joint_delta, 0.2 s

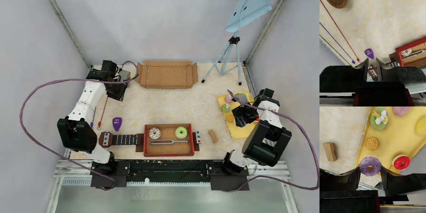R joints -29 81 53 -50 -18 -58, 240 -410 82, 31 18 -93, 51 -86 1, 60. L joints -8 90 86 -65 6 15, 330 256 189, 34 -15 -93, -42 -91 0, 24. Camera -162 0 960, 50 4 -87, 1 -100 -4

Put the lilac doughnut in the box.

R581421565383529616498 L500500500500500500499
